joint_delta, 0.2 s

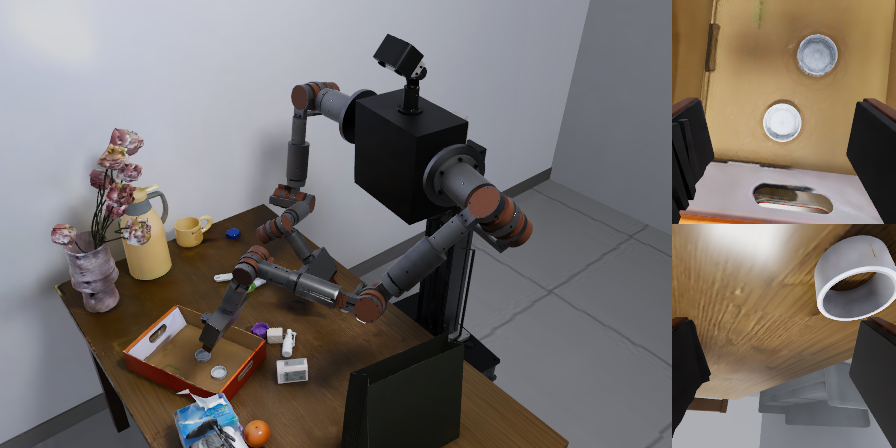R joints -78 96 64 -94 38 99 101, 332 15 74, -32 50 -81, -81 -58 -4, 60. L joints -135 -98 130 -61 -24 75 2, 740 53 143, 25 -33 -91, -81 -59 -1, 57. Torso joints 552. Base. Head 0 50. Camera 1066 1202 1307, -44 -70 -56, -85 53 0

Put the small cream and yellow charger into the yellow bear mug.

R583536468600403498452501 L500500500500500500500499 B500500500
